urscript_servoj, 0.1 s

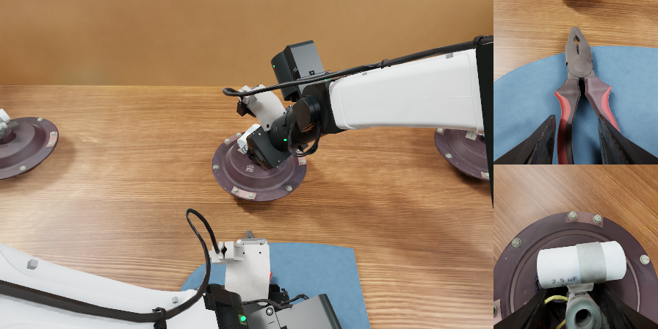R joints 25 115 77 -16 -12 -20, 442 -6 87, 43 43 -79, 74 -67 3, 39. L joints -72 97 39 -16 -40 -69, 191 6 39, 68 -1 -74, 3 -100 5, 37. Camera 1 -1 531, 67 3 -74, 3 -100 -1
servoj([0.4291, 2.0111, 1.3489, -0.2833, -0.2167, -0.3423]) # right
rq_move(149) # right
servoj([-1.2622, 1.6949, 0.6793, -0.2708, -0.6998, -1.2026]) # left
rq_move(154) # left

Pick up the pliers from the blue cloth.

servoj([0.4279, 2.0090, 1.3524, -0.3015, -0.2264, -0.3477]) # right
rq_move(179) # right
servoj([-1.2559, 1.7464, 0.6547, -0.2458, -0.7007, -1.1827]) # left
rq_move(155) # left
